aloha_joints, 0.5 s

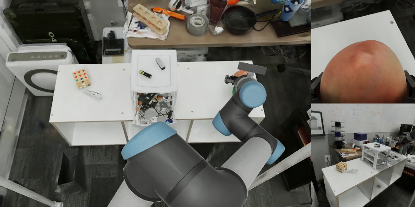R joints -228 -54 93 -167 -69 -24, 685 -427 133, 65 -19 -74, -28 -96 0, 67. Camera 108 -77 1053, 46 -1 -89, -2 -100 0
[-3.977, -0.941, 1.618, -2.907, -1.208, -0.426, 0.79]

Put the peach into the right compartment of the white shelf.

[-4.195, -0.963, 2.001, -3.188, -1.066, -0.640, 0.32]
